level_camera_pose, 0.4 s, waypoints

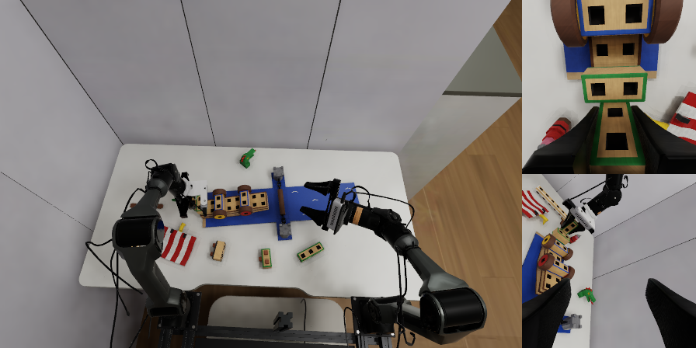R 128 787 356, -90 16 41, 8 -86 51, 78. L -251 996 435, 14 99 3, 9 1 -100, 31. Camera 1089, 0 88 48, 100 0 0
R532697339410516541508414551078 L437749359514599503509501400031

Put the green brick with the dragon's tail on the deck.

R532697339411517542508415551078 L438749358515599503509501400017
